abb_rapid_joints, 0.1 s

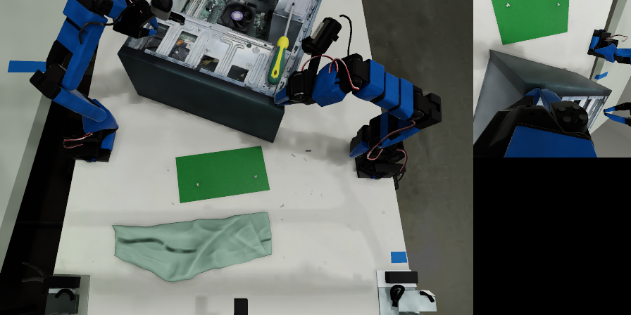R joints 12 -20 -1 71 18, 35 -65 183, 8 65 -76, -15 76 63, 0. L joints -53 -14 -19 90 18, 182 171 202, 46 -35 -82, -78 28 -56, 4. Camera -266 5 678, 34 -2 -94, 5 -100 4
T_ROB_R: MoveAbsJ [11.9,-20.1,-1.1,70.6,18.0], vmax, fine, tool0;
T_ROB_R: g_MoveTo 0.0;
T_ROB_L: MoveAbsJ [-53.3,-14.1,-19.5,89.6,18.2], vmax, fine, tool0;
T_ROB_L: g_MoveTo 3.8;

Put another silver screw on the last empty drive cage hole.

T_ROB_R: MoveAbsJ [12.4,-19.1,-0.2,70.7,18.1], vmax, fine, tool0;
T_ROB_L: MoveAbsJ [-57.1,-12.7,-18.8,88.7,17.3], vmax, fine, tool0;
T_ROB_L: g_MoveTo 0.0;
